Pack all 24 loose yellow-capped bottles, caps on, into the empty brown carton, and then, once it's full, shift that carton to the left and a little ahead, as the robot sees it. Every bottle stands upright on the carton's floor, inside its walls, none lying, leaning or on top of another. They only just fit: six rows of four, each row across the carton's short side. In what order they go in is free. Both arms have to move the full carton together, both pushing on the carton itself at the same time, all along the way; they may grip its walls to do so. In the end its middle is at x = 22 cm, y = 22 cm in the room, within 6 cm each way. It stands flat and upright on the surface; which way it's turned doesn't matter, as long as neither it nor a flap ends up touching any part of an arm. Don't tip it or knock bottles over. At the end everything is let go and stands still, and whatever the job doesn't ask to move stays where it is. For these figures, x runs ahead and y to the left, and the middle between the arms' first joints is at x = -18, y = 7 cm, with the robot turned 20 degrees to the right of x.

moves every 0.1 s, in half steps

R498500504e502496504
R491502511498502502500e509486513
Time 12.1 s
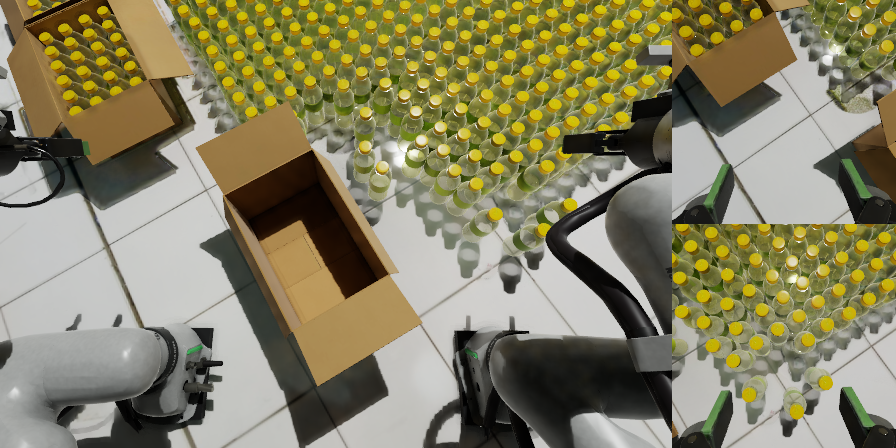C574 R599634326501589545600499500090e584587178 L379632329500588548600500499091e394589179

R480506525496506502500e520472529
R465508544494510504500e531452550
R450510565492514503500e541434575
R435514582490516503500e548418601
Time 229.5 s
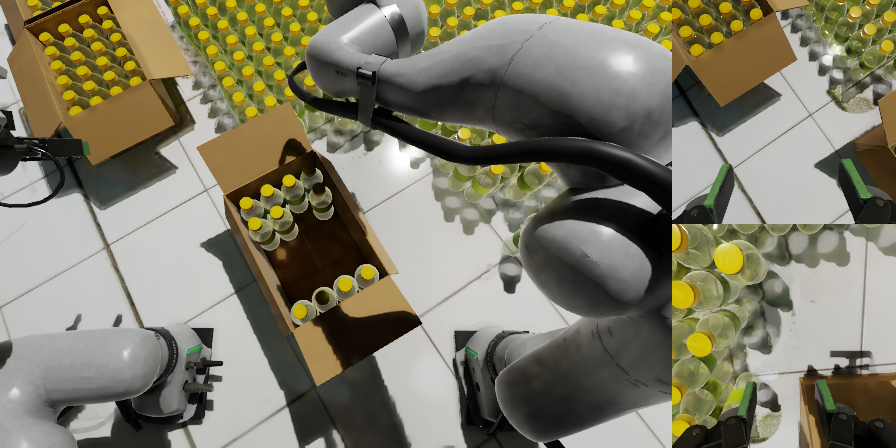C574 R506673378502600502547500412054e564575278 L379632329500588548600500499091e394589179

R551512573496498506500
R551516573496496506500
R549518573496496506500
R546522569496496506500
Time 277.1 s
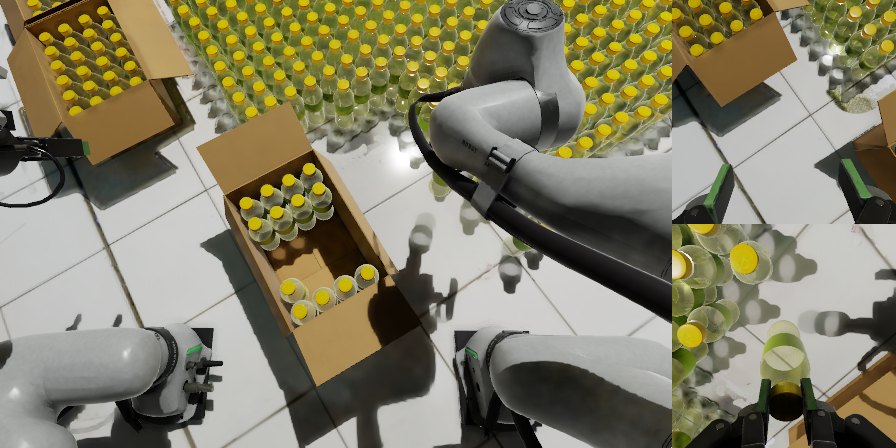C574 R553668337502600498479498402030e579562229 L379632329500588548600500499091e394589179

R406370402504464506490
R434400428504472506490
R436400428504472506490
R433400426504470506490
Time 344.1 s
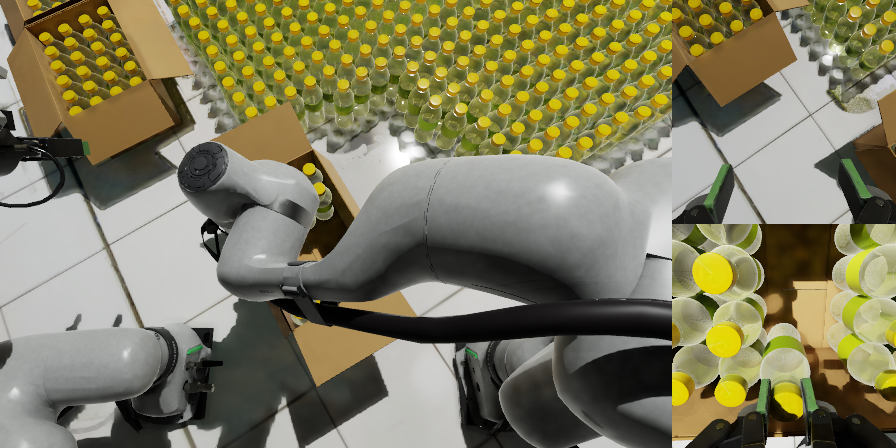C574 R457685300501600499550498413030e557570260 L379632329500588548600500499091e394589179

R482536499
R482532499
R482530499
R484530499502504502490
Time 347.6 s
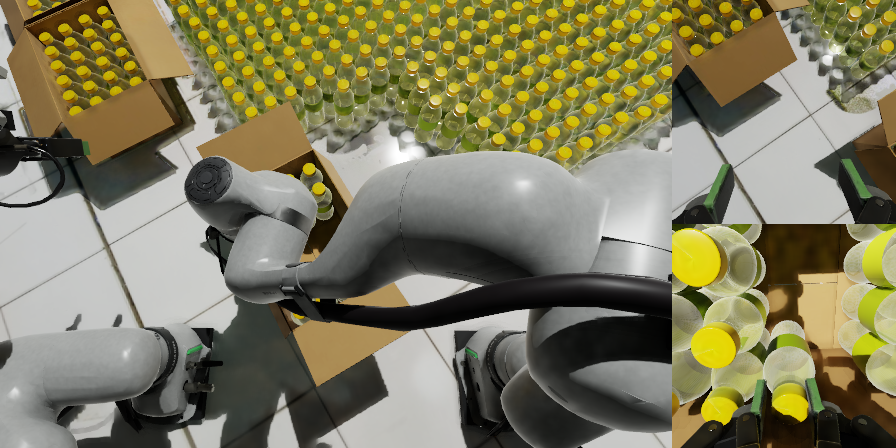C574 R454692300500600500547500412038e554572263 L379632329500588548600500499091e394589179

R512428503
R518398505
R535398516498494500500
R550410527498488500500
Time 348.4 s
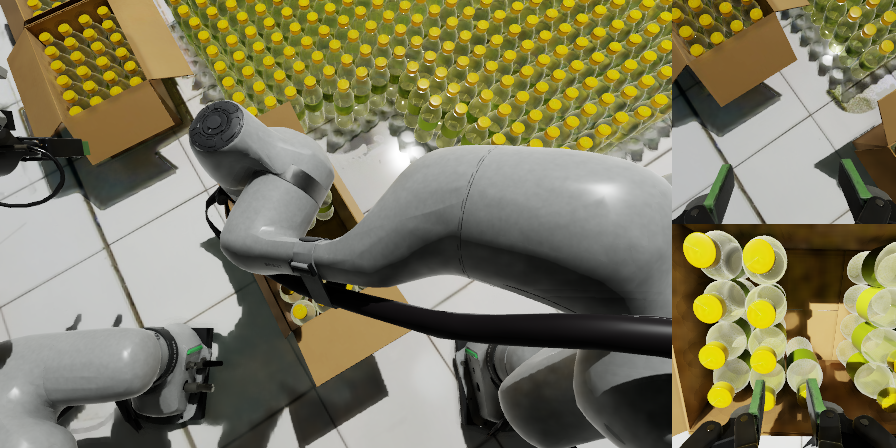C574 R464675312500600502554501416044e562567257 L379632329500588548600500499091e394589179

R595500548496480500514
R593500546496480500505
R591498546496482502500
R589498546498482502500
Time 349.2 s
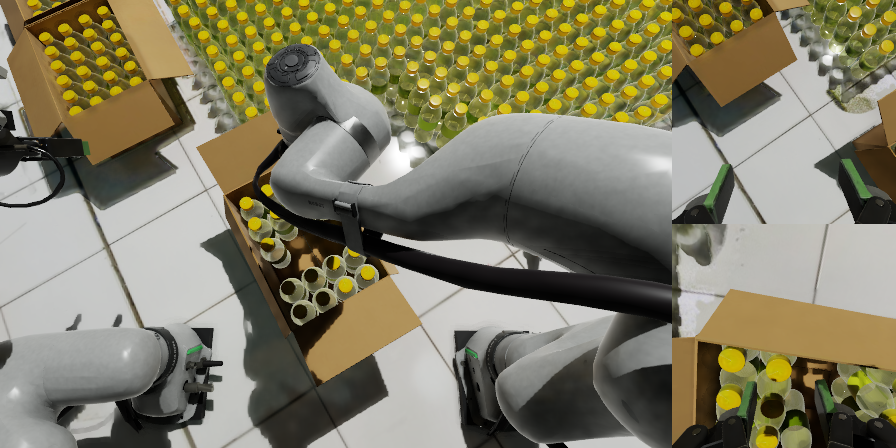C574 R487675332502600501566499425054e568565256 L379632329500588548600500499091e394589179

R583498547498480504500
R583500547498480504500
R581500547498482504500
R579500547498482504500
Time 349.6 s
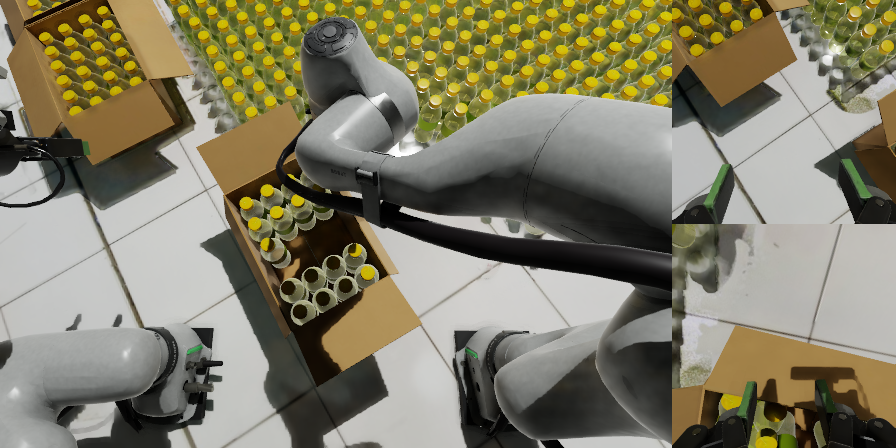C574 R499675342502600500572499431054e570565257 L379632329500588548600500499091e394589179

R579500547498482504500
R577500547498480506500
R577500549498480506500
R575500551500480506500
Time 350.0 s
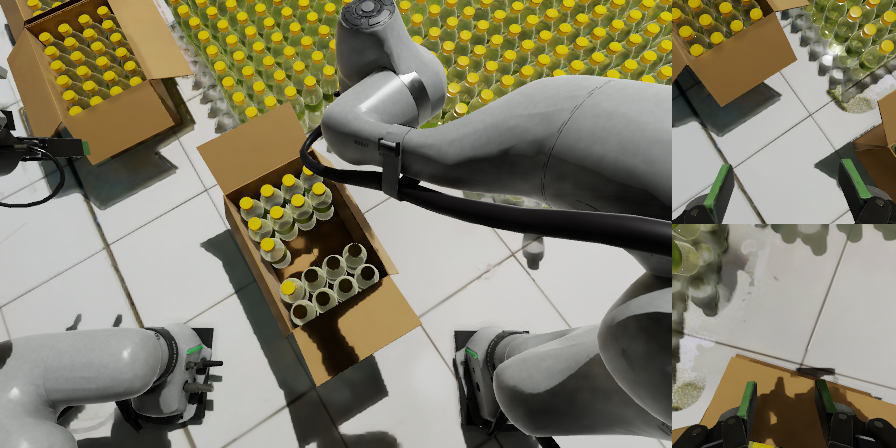C574 R511675350502600500577498437054e572565258 L379632329500588548600500499091e394589179

R573498553500482506500
R569498554500482506500
R566500558498482506500
R564502560498480506500
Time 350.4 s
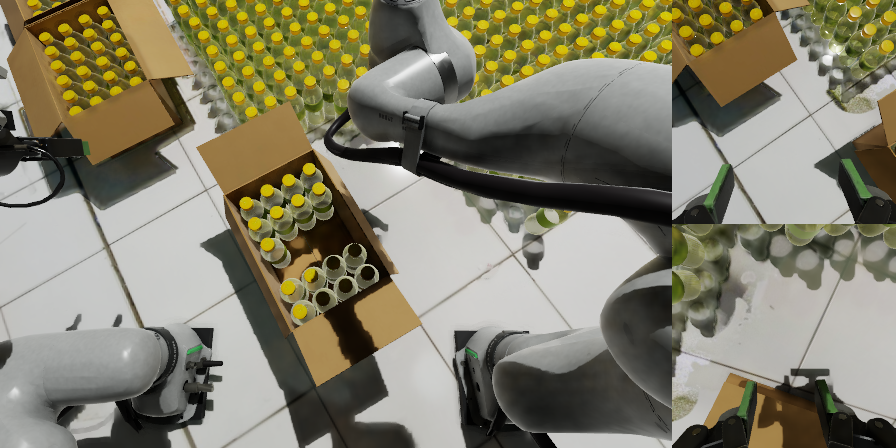C574 R522674359502600501582499442054e574565260 L379632329500588548600500499091e394589179

R564506562498480504500
R564508562498480504500
R566510564496480504500
R568510564496480504500
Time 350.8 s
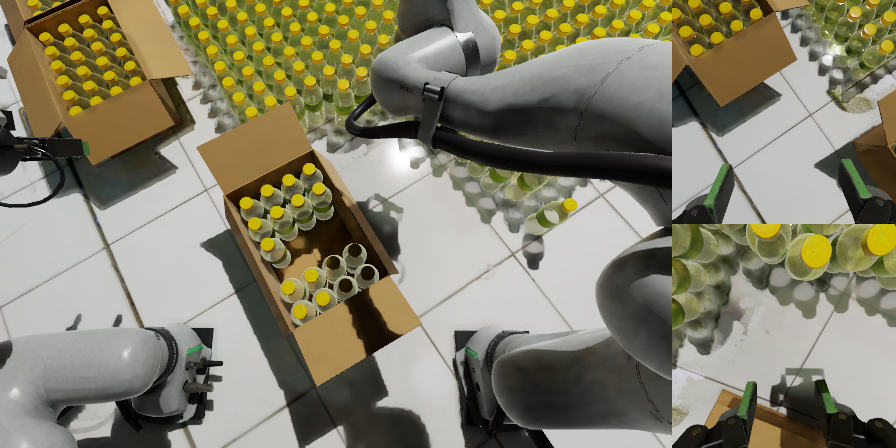C574 R533675368501600501586500449054e575567264 L379632329500588548600500499091e394589179

R568512566496480504500
R568512564496480502500
R564516560496480502500
R559518554496482502500
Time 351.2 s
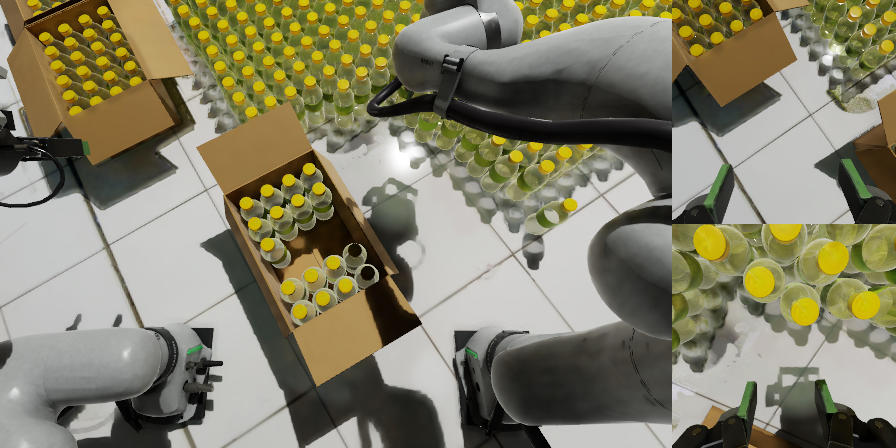C574 R543676378501600502590500455054e577569270 L379632329500588548600500499091e394589179

R547518543496484502500
R540518535496484502500
R532516528496486502500
R527514524496486502500
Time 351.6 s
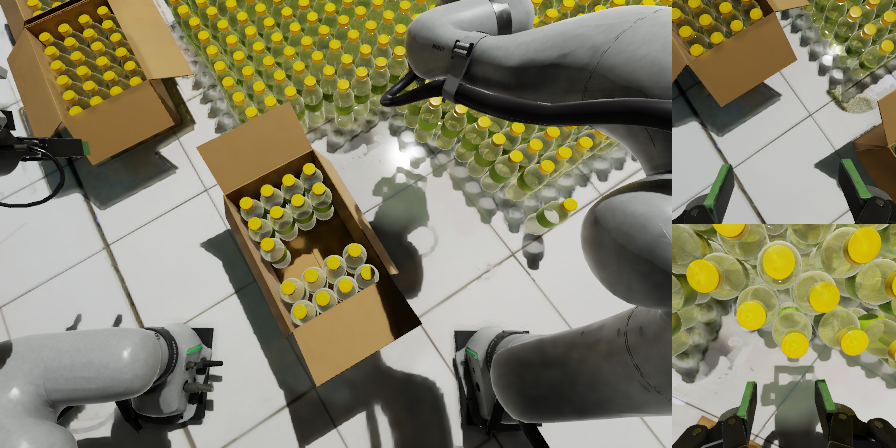C574 R549678384501600502592500460054e577570274 L379632329500588548600500499091e394589179

R523512519496488502500
R517510513496490502500
R515512509496492502500
R516512507496492502500
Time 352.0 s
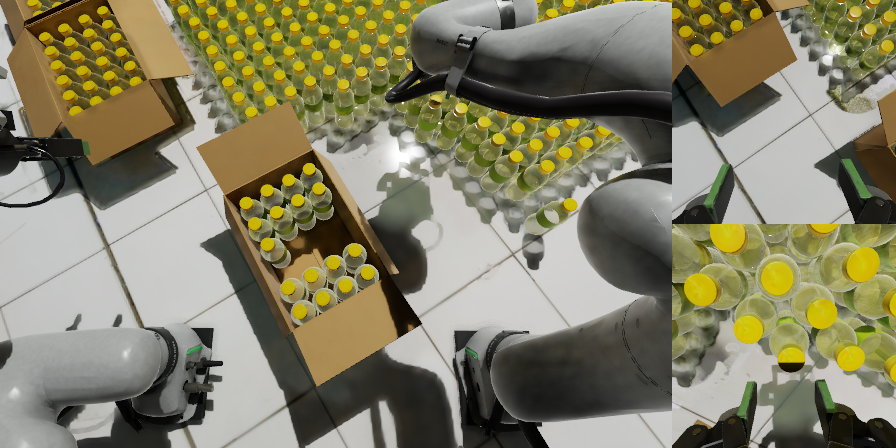C574 R551679386500600501593500463054e578572276 L379632329500588548600500499091e394589179

R516514507496490502500
R515516509496490502500
R515514509496492502500
R512512507498494502500
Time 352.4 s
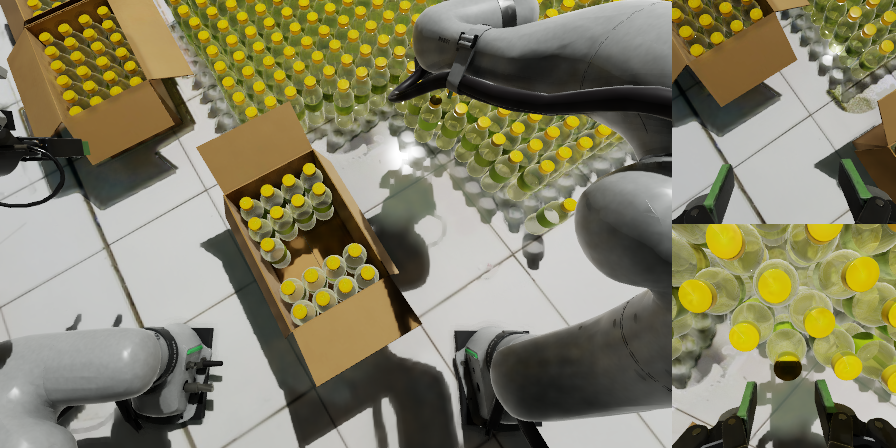C574 R553681388500600501593500464054e578572278 L379632329500588548600500499091e394589179

R508508503498494502500
R506504500498494502500
R504504500498494502500
R504504500
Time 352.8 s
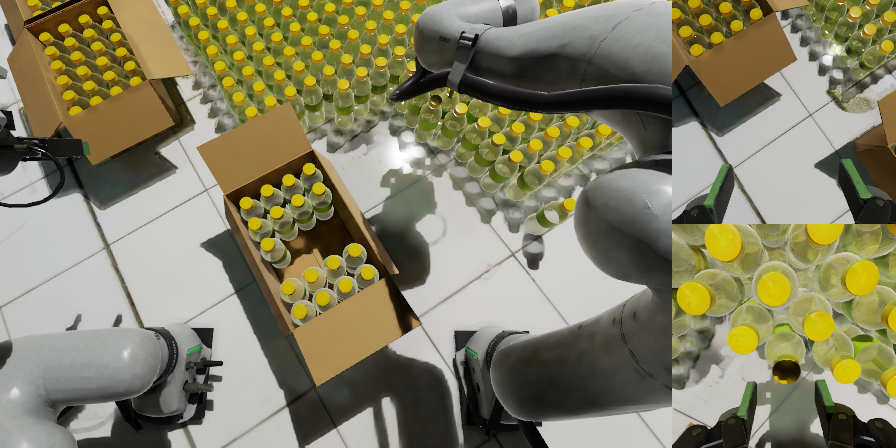C574 R554681388500600501594500466054e578573278 L379632329500588548600500499091e394589179

R504504500
hold
hold
R494500496
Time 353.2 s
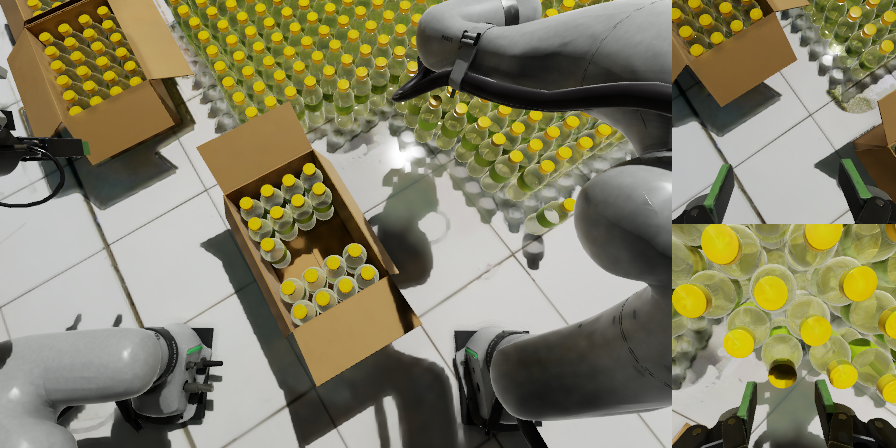C574 R555682388500600500594500467054e579573279 L379632329500588548600500499091e394589179

R494498496
R494498496
R496498498
hold
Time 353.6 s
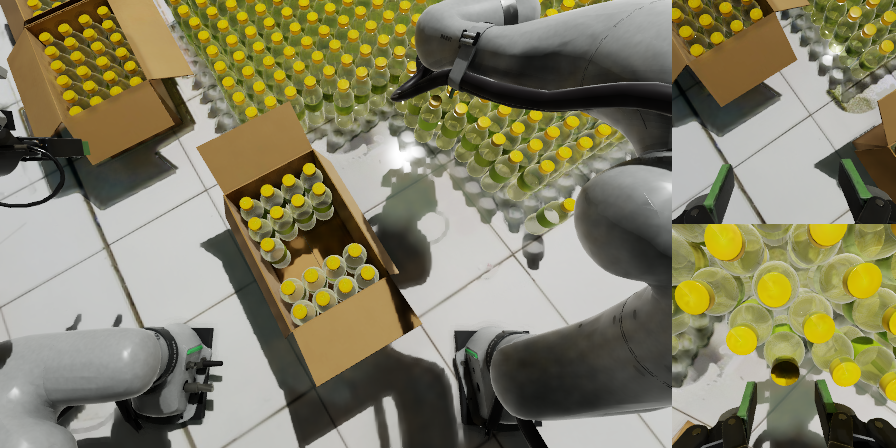C574 R554681388500600500594500467054e579573279 L379632329500588548600500499091e394589179

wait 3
R500514500
R500530502
R500540504
R500546504
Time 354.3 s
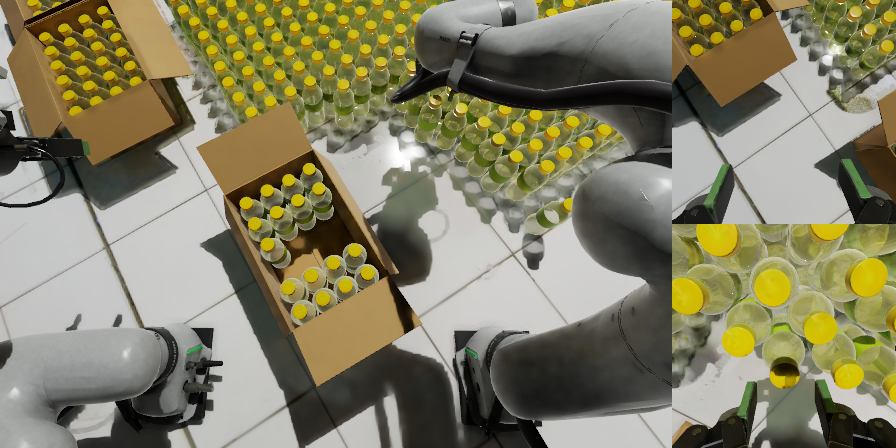C574 R554684387500600498594500467054e578574280 L379632329500588548600500499091e394589179

R497542508
R499538508
R499534508
R500530506506500498500
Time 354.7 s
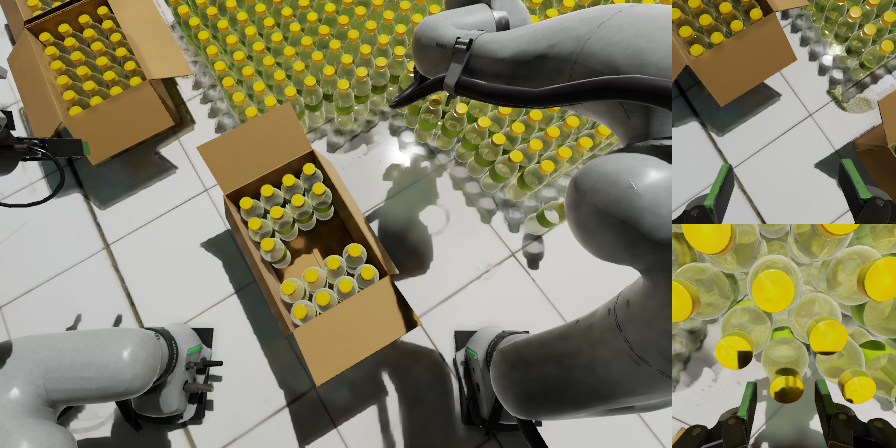C574 R554689388499600497594500467054e578575282 L379632329500588548600500499091e394589179

R502528504506500498500
R502526502506500498500
R502520502506500498500
R504514500506500498500
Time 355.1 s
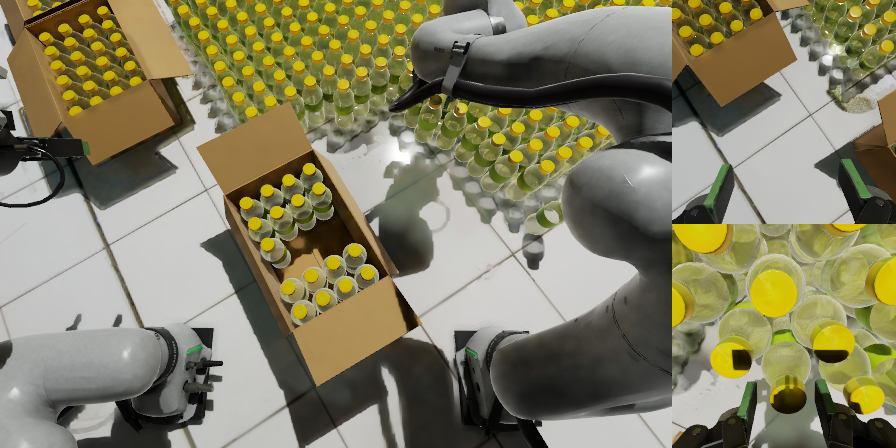C574 R553692388499600497594500467054e578576284 L379632329500588548600500499091e394589179

R504510502506500498460
R504508502506500498460
R504506502506500498460
R504506502506500498460
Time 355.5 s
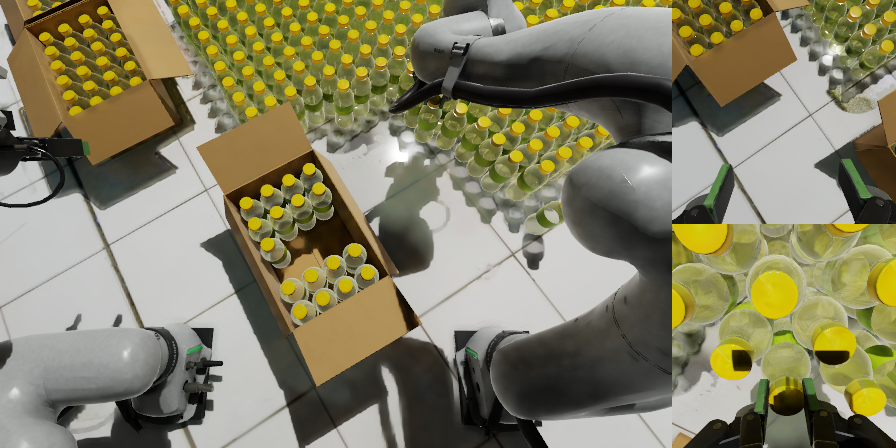C574 R553692388499600498594500467031e578576284 L379632329500588548600500499091e394589179

R504506500506500498467
R504506498504500498470
R504506498504500498470
R504506498504500498470
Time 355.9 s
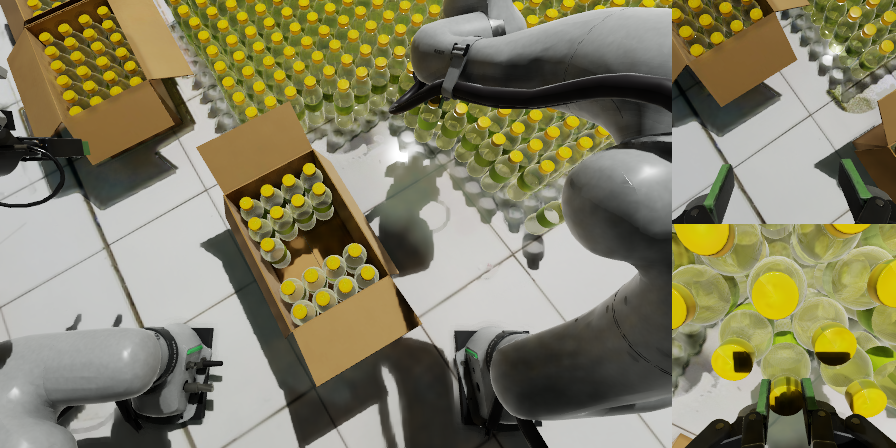C574 R553692388499600498594501467030e578576283 L379632329500588548600500499091e394589179

R504506498
R504506498
R504506498
R504506498
R503490490
R499472482
R486448465502506496490
R473424450502512498490
R448396429502520498490
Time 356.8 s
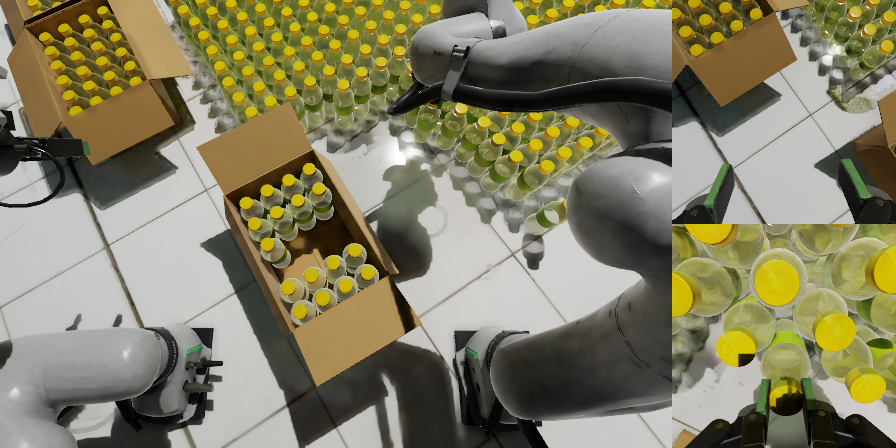C574 R551689386499600499594501465030e578574280 L379632329500588548600500499091e394589179

R432376408502524498490
R447398420500520498490
R443398412500520498490
R442400406500522498490
